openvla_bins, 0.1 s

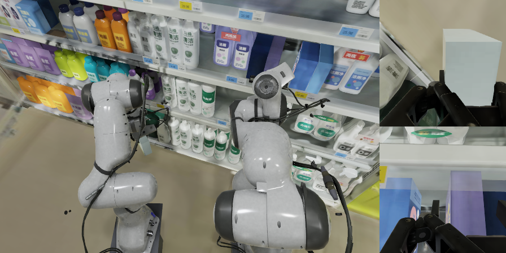R 326 -188 1035, 31 -22 93, -93 -25 25, 76. L -289 79 1528, 4 61 79, -87 41 -28, 49. Camera 1559, -3 -60 -80

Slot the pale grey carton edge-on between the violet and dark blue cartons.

129 128 130 128 127 128 103 142 120 110 126 128 126 25
